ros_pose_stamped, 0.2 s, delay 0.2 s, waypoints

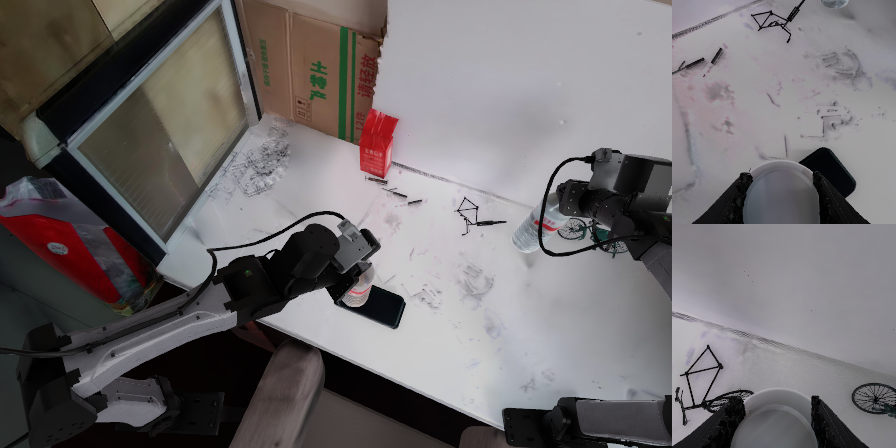R 444 -424 244, 75 -4 -66, -6 -100 -1, 34. L 266 15 242, 46 -66 -59, -83 -56 0, 31. Camera -1 56 871, 48 1 -88, 4 -100 1
right_pose: {position: {x: 0.4441, y: -0.4239, z: 0.2443}, orientation: {x: 0.911, y: -0.031, z: 0.411, w: 0.009}}
right_gripper: {position: 0.0345}
left_pose: {position: {x: 0.2662, y: 0.0148, z: 0.2418}, orientation: {x: 0.788, y: -0.417, z: 0.402, w: 0.209}}
left_gripper: {position: 0.0310}

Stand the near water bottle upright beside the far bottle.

right_pose: {position: {x: 0.4513, y: -0.4246, z: 0.2658}, orientation: {x: 0.892, y: -0.029, z: 0.452, w: 0.012}}
right_gripper: {position: 0.0000}
left_pose: {position: {x: 0.2659, y: 0.0145, z: 0.2415}, orientation: {x: 0.788, y: -0.416, z: 0.403, w: 0.209}}
left_gripper: {position: 0.0000}
